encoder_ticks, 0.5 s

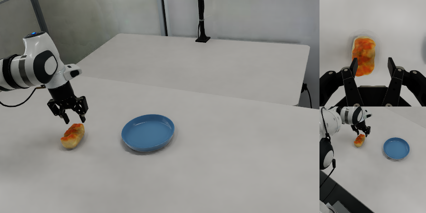R joints 9 12 11 -112 -10 127 4, 580 188 85, 7 -6 -100, 37 -93 8, 63. Camera -13 -629 731, 68 49 -55, 51 -85 -12
2149,2186,2177,772,1935,3491,2095,63

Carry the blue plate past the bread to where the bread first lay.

2120,2141,2139,701,1787,3546,1987,30
